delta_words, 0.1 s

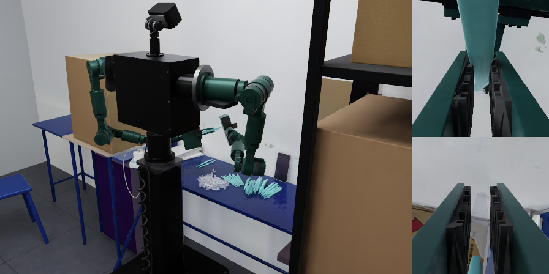R 108 635 1916, -6 17 98, 31 94 -14, 12. L 34 643 1871, 98 -19 8, 21 94 -28, 10. Camera 920, 0 34 94, 100 0 0

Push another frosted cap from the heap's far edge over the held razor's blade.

R right 1 up 2 away 1 tipaway 0 close 5 L right 2 down 1 away 4 tipaway 0 close 10
